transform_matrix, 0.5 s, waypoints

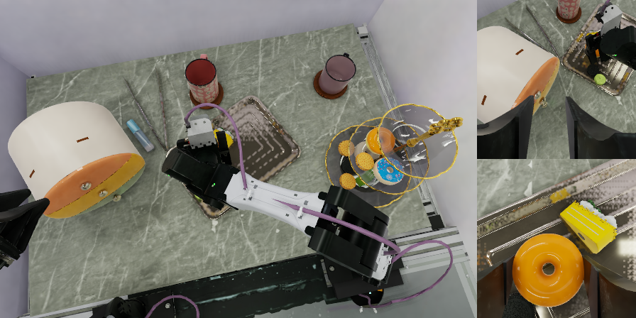R 378 46 56, 80 -2 -60, 1 -100 4, 68. L 251 294 375, 76 -49 -42, -54 -84 0, 34. Camera 148 3 761, 25 -5 -97, -20 -98 0
right matrix: 0.600 0.006 0.800 0.378 0.033 -0.999 -0.017 0.046 0.800 0.037 -0.599 0.056; gripper: 0.068
left matrix: 0.353 -0.539 0.765 0.251 -0.227 -0.843 -0.489 0.294 0.908 -0.001 -0.420 0.375; gripper: 0.034

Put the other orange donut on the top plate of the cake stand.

right matrix: 0.458 -0.559 0.691 0.348 -0.408 -0.823 -0.395 -0.128 0.790 -0.101 -0.605 0.212; gripper: 0.061
left matrix: 0.353 -0.539 0.765 0.251 -0.228 -0.843 -0.488 0.294 0.908 -0.002 -0.420 0.375; gripper: 0.035
